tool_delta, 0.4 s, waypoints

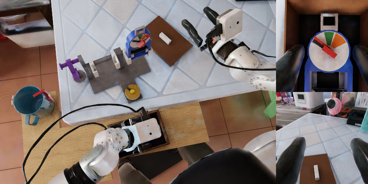R 147 478 315, -54 11 83, 84 1 54, 57. L 20 646 41, 50 85 16, 31 -1 -95, 63. Camera 680, 0 97 25, 100 0 0

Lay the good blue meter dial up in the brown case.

R446493514508477499476 L501500470500500500499
